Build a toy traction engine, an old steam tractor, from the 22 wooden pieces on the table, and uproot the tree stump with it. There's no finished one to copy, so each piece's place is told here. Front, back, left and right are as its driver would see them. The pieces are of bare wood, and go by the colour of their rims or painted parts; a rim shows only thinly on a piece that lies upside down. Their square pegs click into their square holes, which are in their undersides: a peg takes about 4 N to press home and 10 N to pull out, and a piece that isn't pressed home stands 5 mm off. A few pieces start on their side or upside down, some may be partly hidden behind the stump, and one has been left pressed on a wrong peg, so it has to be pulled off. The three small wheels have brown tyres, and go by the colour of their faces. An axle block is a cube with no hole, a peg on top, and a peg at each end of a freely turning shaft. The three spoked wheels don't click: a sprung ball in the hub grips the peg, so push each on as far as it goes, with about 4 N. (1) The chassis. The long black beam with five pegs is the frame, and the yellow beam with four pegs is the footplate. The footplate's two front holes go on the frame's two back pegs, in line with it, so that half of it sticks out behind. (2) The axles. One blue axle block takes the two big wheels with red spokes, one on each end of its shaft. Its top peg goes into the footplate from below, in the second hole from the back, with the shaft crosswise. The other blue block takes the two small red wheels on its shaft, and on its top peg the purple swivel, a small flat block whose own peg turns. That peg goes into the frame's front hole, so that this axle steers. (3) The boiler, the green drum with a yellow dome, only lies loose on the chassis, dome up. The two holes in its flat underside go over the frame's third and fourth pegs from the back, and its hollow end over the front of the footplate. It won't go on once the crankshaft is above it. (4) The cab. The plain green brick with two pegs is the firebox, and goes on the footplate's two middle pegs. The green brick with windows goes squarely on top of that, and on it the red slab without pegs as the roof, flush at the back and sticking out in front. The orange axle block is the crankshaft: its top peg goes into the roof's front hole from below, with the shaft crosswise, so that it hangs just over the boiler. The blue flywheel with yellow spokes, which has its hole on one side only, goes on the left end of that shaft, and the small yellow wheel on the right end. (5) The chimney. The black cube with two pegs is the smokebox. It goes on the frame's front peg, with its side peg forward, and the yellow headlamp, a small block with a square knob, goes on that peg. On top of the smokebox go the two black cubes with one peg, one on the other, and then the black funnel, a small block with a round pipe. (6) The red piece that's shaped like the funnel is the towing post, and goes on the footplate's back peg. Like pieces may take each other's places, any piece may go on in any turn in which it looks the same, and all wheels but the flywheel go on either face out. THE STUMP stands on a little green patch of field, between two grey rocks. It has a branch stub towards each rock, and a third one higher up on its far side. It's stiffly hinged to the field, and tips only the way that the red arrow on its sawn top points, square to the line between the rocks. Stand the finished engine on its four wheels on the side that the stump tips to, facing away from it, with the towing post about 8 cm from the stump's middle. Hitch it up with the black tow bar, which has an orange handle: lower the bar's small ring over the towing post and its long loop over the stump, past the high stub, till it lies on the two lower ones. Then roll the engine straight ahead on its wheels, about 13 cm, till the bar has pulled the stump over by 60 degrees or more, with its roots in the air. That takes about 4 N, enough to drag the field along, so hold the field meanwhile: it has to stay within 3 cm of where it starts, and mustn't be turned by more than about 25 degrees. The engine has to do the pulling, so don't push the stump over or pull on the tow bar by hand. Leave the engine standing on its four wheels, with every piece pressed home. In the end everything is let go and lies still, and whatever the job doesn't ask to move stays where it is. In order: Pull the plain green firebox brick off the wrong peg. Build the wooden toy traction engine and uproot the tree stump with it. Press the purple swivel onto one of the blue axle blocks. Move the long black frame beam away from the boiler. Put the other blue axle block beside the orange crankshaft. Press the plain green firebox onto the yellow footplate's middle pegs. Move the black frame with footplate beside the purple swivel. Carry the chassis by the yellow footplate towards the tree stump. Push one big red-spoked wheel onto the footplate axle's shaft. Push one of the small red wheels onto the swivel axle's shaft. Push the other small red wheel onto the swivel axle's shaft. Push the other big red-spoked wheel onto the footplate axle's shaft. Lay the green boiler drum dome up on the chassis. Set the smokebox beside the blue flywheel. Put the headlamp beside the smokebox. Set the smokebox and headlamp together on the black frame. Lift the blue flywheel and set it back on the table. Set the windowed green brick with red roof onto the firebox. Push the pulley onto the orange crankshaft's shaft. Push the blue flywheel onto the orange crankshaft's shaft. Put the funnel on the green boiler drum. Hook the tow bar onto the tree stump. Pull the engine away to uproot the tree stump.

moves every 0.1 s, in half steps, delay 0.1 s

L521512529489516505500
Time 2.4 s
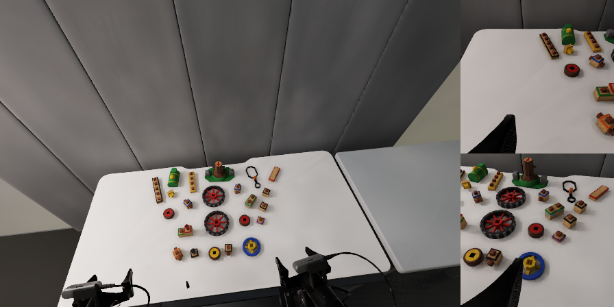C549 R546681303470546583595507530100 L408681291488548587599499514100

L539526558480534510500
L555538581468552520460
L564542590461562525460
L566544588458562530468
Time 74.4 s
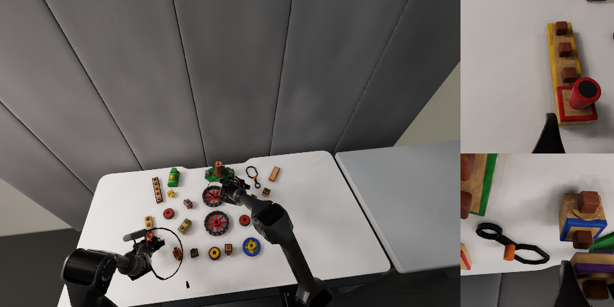C549 R505732403515580559404499527031 L408735335475571566594500535045

R503514500
R503516498
R504516499
R503514498
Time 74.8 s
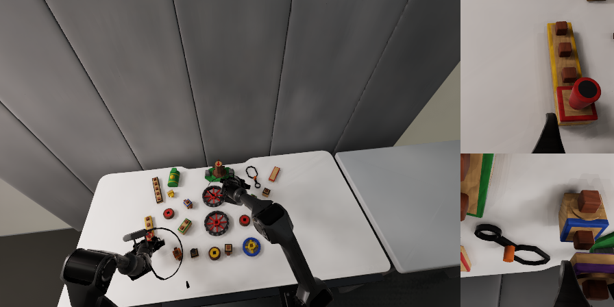C549 R505733404515580559404498527031 L408735335475571566594500535045

R505512497
R505512497
R505512497
R504512495
R504510495
R502508496
R502506496
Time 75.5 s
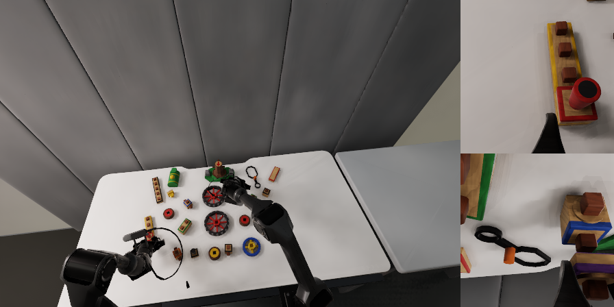C549 R505734404515580559404498527031 L408735335475571566594500535045

R502504499
hold
hold
hold
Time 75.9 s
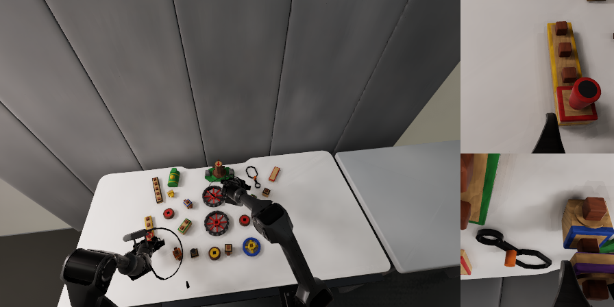C549 R506735403515580558404499527031 L408735335475571566594500535045

hold
hold
R500500500
R500502500
hold
hold
R500504500499500498490
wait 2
R498500501
hold
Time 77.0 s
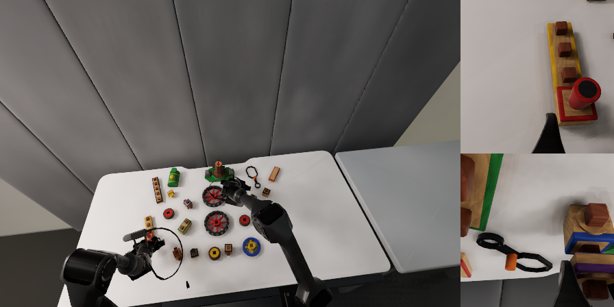C549 R506736403516580558404499527031 L408735335475571566594500535045

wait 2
R498500501
R498502501
R500504500
R499506498
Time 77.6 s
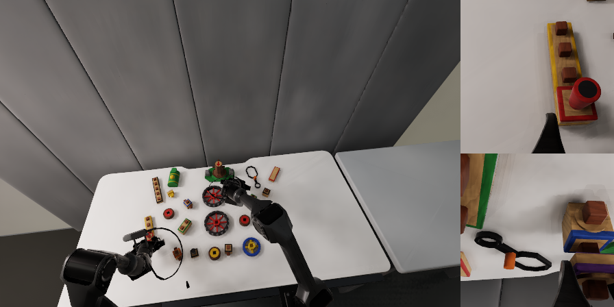C549 R506735404515580558404499527031 L408735335475571566594500535045

R499508498
R502510499
R502508499
R500508497
R500508497
R500508497
R502508499
R500508497
R500508497
R500508497
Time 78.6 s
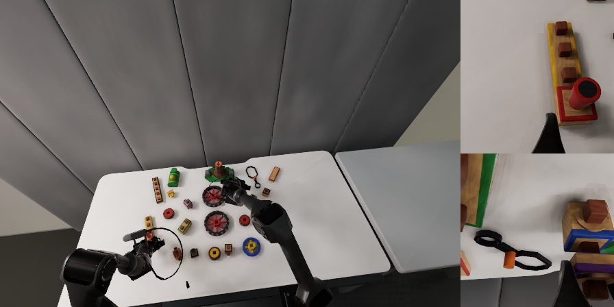C549 R506735404516580558404499527031 L408735335475571566594500535045

R500508497
R500506497
R500506497
R500506497
R500506497
R502506499
R502506499
R502504499
R500504497
R500504497
R502504499
R502504499
hold
R500504497
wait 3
R501490502
R502478503
R509472506
R513464511
R507468507
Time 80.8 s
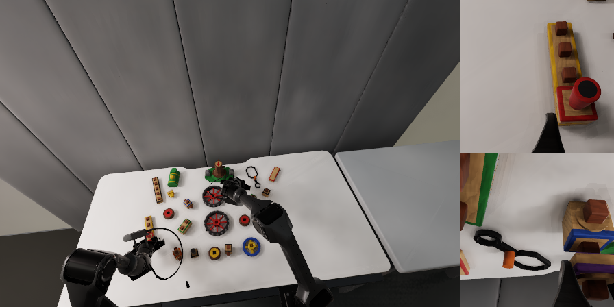C549 R506735404515580558403500526031 L408735335475571566594500535045

R502472503501500502490
R502472503
R502472503
R502472503
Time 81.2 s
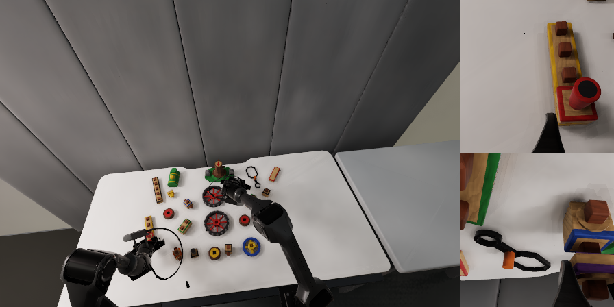C549 R506735404515581557403500525031 L408735335475571566594500535045

R502472503
R502472503
R502472503
R502474503
R502474506
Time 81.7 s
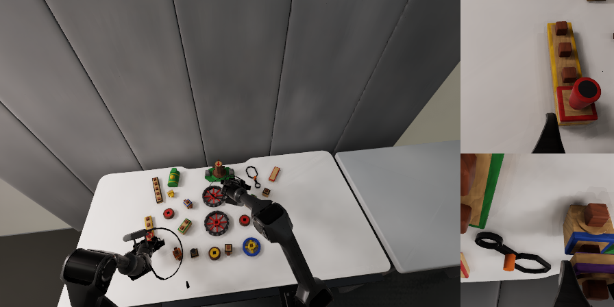C549 R506736403515581556403500526031 L408735335475571566594500535045

R500474507
R500480507
R499488506
R499494506
